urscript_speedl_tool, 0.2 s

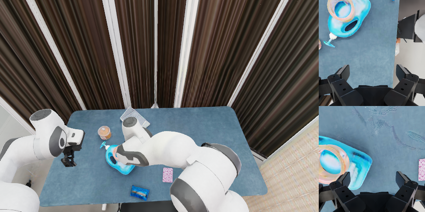R -156 951 439, -3 100 0, 98 3 -18, 85. L -428 786 344, 1 100 -5, 6 -5 -100, 85. Camera 1115, -1 76 65, 100 1 0

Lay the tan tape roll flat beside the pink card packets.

speedl(in_tool([-0.011, -0.159, -0.033, 0.01, 0.01, -0.02]), a=5) # right
rq_move(0) # right
speedl(in_tool([0.000, 0.000, 0.000, 0.00, 0.00, 0.00]), a=5) # left
rq_move(0) # left
